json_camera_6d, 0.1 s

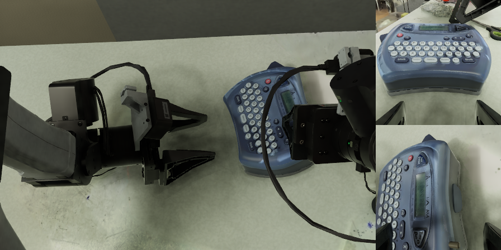R 169 -4 706, -27 -19 94, 96 -4 27, 79. L 19 17 760, 98 -11 14, 17 83 -52, 60. Camera 710, -18 -46 -87
{"right": {"position": [0.169, -0.004, 0.706], "rotation": [0.014, -0.982, -0.190, 0.962, -0.039, 0.270], "gripper": 0.079}, "left": {"position": [0.019, 0.017, 0.760], "rotation": [0.059, -0.540, -0.839, 0.169, 0.834, -0.525], "gripper": 0.060}}

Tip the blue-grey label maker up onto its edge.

{"right": {"position": [0.151, -0.011, 0.729], "rotation": [0.041, -0.977, -0.210, 0.958, -0.022, 0.287], "gripper": 0.078}, "left": {"position": [0.041, 0.006, 0.767], "rotation": [0.067, -0.533, -0.843, 0.183, 0.837, -0.515], "gripper": 0.060}}
